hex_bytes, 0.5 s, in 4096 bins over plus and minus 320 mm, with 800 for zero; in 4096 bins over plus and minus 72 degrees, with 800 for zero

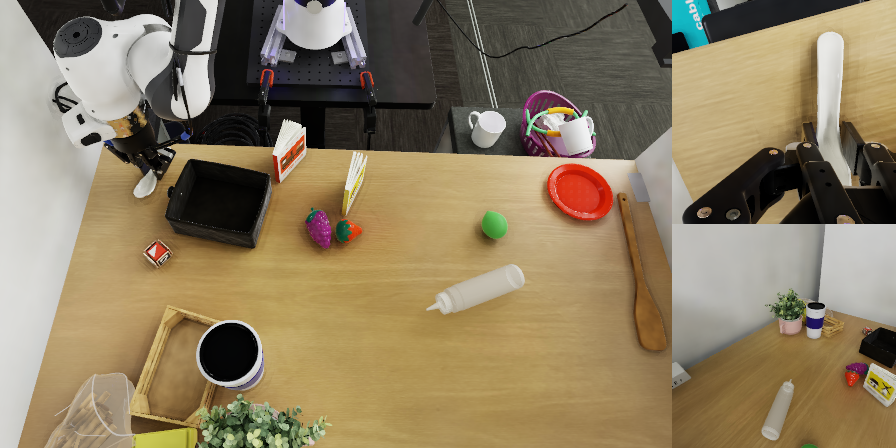R -334 812 510, 0 100 0, 97 0 -26, 25. Camera 828, 4 90 44, 100 -5 0

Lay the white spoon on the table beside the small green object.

81E81E6B97EB831800FEA
